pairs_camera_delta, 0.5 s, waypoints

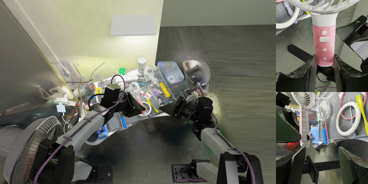R 131 86 784, -78 -37 51, 42 31 86, 56. L 16 90 777, 75 -3 66, 53 -57 -62, 27. Camera 860, -1 -48 -88

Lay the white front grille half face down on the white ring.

R: position x=-20 y=-57 z=-45 rotation rx=-4.9 ry=-21.8 rz=+3.1 grip=+1 | L: position x=+37 y=-52 z=-52 rotation rx=+13.2 ry=+24.4 rz=-10.4 grip=-27
